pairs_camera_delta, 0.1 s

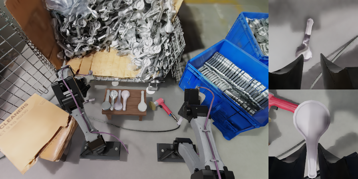R 285 140 824, 27 8 96, 82 50 -27, 20. L -351 32 1011, 35 37 86, 56 66 -51, 32. Camera 1006, 0 -51 -86

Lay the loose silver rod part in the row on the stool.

R: position x=-66 y=-40 z=-1 rotation rx=+2.9 ry=-3.4 rz=-4.9 grip=-20 | L: position x=-25 y=+20 z=+26 rotation rx=+2.9 ry=+7.0 rz=+12.6 grip=-1
